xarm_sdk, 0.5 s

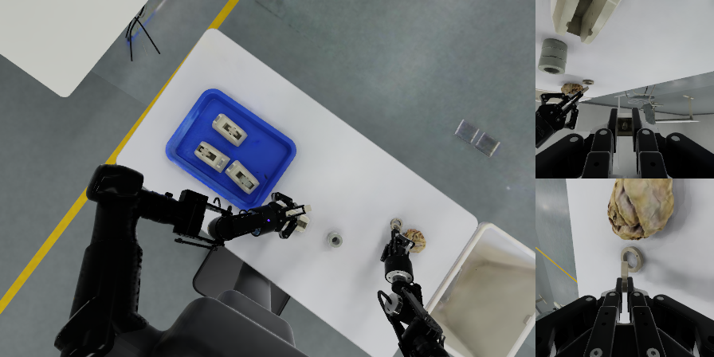R 418 -279 57, 68 13 -73, -73 -5 -69, 8. L 307 33 147, 58 -58 -57, 70 71 0, 17. Camera 306 148 1003, 3 2 -100, 56 -83 0
right.set_servo_cartesian([418.1, -279.0, 56.6, -136.6, 3.7, -82.8])
right.set_gripper_position(77)
left.set_servo_cartesian([307.4, 32.5, 146.8, -179.6, 55.3, 135.7])
left.set_gripper_position(162)

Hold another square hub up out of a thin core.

right.set_servo_cartesian([397.3, -297.1, 42.8, -138.0, 0.2, -77.9])
right.set_gripper_position(12)
left.set_servo_cartesian([307.5, 32.6, 146.7, -179.7, 55.3, 135.6])
left.set_gripper_position(106)
